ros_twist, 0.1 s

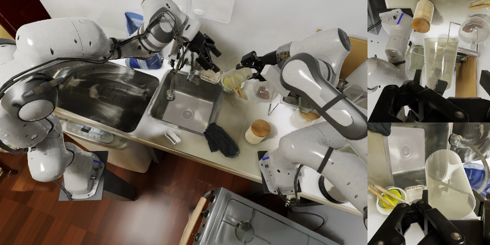R 279 -250 374, 29 55 -78, 26 74 62, 65. L 307 -152 395, -25 -73 -64, 97 -18 -17, 89. Camera -245 -2 1070, 41 -1 -91, -2 -100 0

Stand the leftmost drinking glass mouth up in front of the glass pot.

right_twist: {linear: {x: 0.000, y: 0.000, z: 0.000}, angular: {x: 0.00, y: 0.00, z: 0.00}}
right_gripper: {position: 0.025}
left_twist: {linear: {x: 0.000, y: 0.004, z: 0.000}, angular: {x: 0.00, y: 0.00, z: 0.00}}
left_gripper: {position: 0.089}
